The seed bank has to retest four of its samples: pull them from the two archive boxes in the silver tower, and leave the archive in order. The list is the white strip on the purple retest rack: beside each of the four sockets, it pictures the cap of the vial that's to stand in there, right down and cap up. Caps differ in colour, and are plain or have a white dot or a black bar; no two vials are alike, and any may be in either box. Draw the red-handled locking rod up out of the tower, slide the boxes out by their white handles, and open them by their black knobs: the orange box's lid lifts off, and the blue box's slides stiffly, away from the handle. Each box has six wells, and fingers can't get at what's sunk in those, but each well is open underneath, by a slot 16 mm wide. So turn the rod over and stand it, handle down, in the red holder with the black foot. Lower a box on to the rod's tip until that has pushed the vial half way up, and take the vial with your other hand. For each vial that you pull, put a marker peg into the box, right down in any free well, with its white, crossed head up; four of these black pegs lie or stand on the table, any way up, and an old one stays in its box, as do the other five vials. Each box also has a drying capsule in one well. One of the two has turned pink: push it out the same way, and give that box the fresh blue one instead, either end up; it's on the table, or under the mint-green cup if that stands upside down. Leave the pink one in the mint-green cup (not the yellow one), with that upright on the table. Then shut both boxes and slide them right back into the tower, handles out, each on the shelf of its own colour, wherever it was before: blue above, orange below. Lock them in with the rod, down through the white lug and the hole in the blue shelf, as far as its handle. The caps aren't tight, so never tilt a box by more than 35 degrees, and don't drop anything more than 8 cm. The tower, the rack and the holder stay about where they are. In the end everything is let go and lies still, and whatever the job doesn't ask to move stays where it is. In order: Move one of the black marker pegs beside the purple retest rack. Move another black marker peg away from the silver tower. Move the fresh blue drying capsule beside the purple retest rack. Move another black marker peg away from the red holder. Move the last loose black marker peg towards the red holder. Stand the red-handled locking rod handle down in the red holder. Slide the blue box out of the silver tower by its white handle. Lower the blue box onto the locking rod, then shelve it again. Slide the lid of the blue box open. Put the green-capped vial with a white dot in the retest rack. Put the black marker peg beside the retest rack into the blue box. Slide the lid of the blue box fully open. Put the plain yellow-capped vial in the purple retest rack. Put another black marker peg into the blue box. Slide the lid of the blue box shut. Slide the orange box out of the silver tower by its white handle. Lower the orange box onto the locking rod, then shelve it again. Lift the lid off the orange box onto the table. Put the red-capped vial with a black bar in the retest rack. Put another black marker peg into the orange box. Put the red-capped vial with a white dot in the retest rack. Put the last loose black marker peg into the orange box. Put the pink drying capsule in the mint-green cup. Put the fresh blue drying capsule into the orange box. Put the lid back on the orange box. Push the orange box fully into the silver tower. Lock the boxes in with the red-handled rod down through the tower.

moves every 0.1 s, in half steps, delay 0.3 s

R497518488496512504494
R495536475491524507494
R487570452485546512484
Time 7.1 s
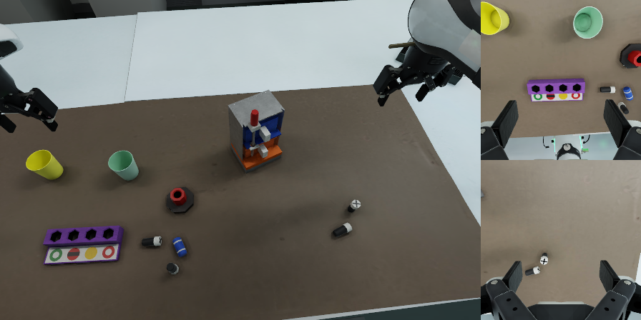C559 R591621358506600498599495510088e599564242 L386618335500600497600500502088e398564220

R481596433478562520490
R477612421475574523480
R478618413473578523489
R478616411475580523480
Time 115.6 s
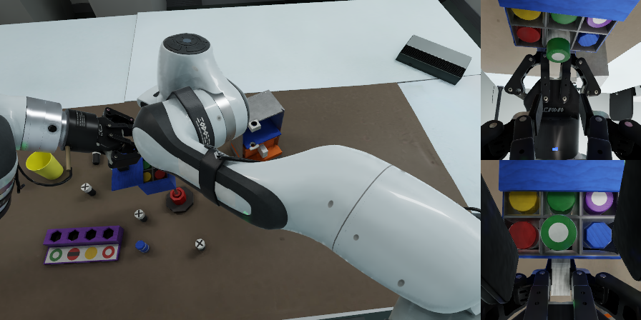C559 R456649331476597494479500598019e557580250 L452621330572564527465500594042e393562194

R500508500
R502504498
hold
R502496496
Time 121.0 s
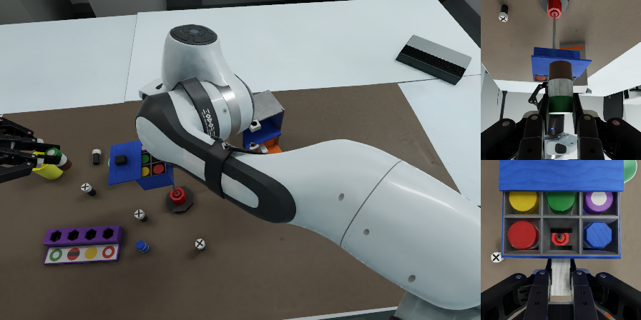C559 R457642333471596494480501598019e559579251 L400614315570567527464499593026e388564182

R519492544 L395630434495504506490
R505500529 L422662445493504505490
R496502516 L448686458494504503490
R493500509 L461698467493504505490
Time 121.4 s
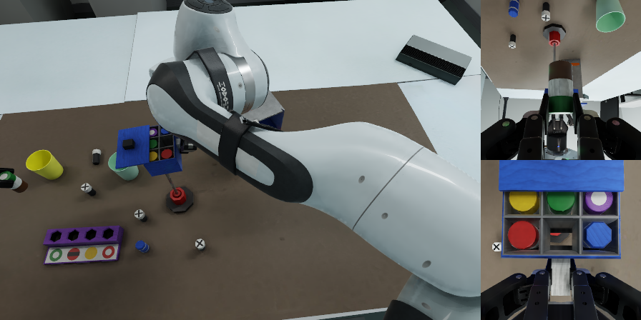C559 R463637339473596493483502598019e560580253 L378624306568567529463497593026e387565182

R495496507 L469698470496502504490
R495494507 L471694471
R497496506 L477668475
R499498506 L481646476
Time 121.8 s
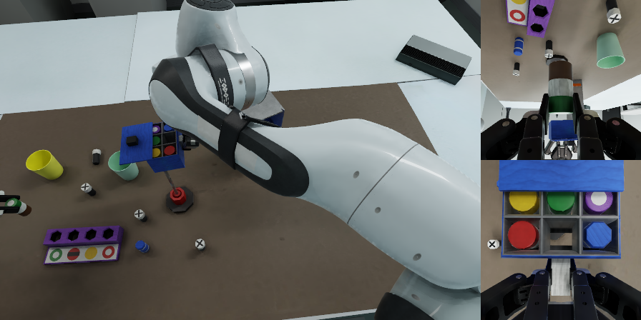C559 R463638340473596493482502598019e560581254 L370650303567570526465499594026e386564190

R501500506 L490612481
L498588486
L504556486
L508532487
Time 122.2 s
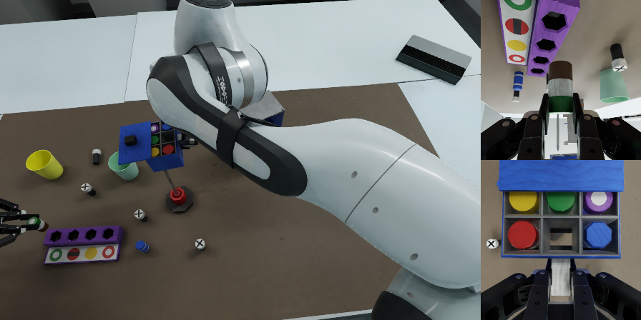C559 R463638341473596494481501598019e559581255 L366672301567570526465499594026e385563202

L508516487
L508506487
L508504487
L508504487
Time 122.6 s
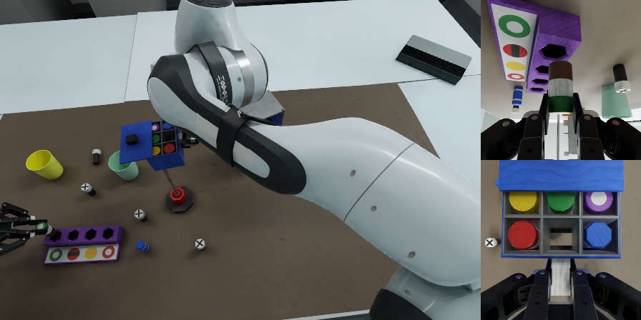C559 R463638342473596494481501598019e559582255 L365679301566571525465500594026e386563209

L508504487
L507504489
L507500491
L505498494
L502494498
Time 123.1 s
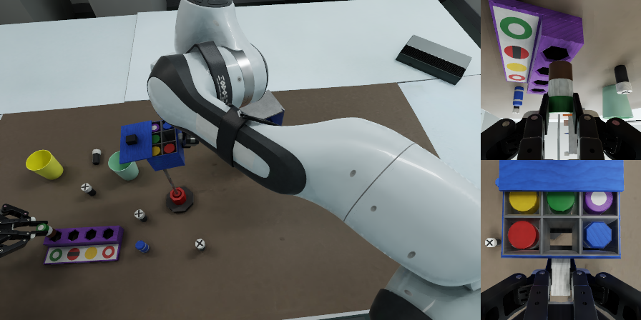C559 R463638342473596494481501598019e559582255 L366680300567570525465500594026e386563209

L500492500
L500492500
L500492500
L502494500
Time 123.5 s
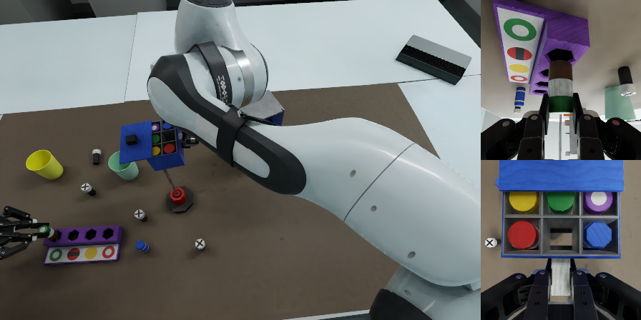C559 R463638342473596494481501598019e559582255 L366680299567570525465500594026e386563209

L502498498
L504500498
hold
hold
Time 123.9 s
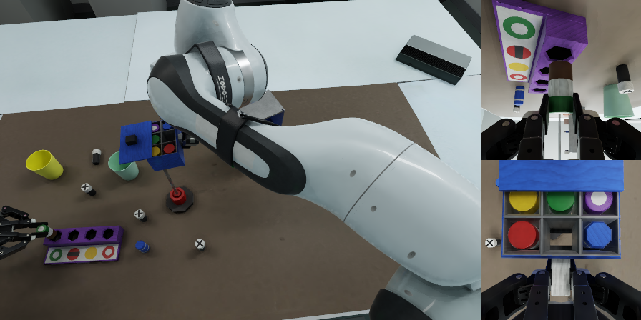C559 R463638342473596494481501598019e559582255 L366679299567569526465499594026e385563208

hold
hold
hold
hold
